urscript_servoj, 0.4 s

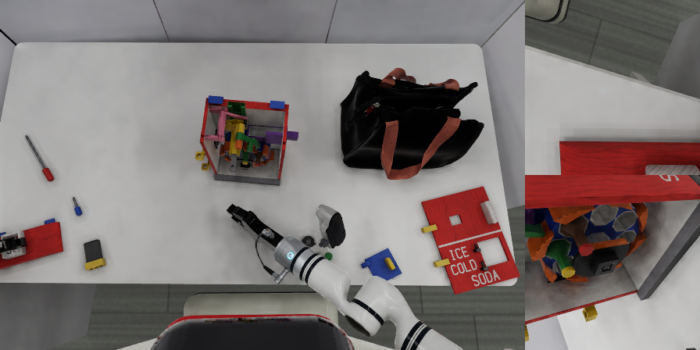R joints -4 113 -148 -79 17 -3 93, 274 45 56, 55 70 -45, -38 -27 -88, 24. L joints -3 -56 138 73 -89 -33 171, 214 528 36, 18 6 -98, -27 96 1, 42. Camera 147 -11 866, 25 0 -97, -1 -100 0
servoj([-0.0761, 1.9735, -2.5893, -1.3747, 0.2891, -0.0605, 1.6239]) # right
rq_move(154) # right
servoj([-0.0465, -0.9826, 2.4061, 1.2807, -1.5523, -0.5711, 2.9822]) # left
rq_move(76) # left

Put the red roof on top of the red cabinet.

rq_move(153) # right
servoj([-0.0481, -0.9859, 2.4036, 1.2738, -1.5569, -0.5729, 2.9908]) # left
rq_move(255) # left
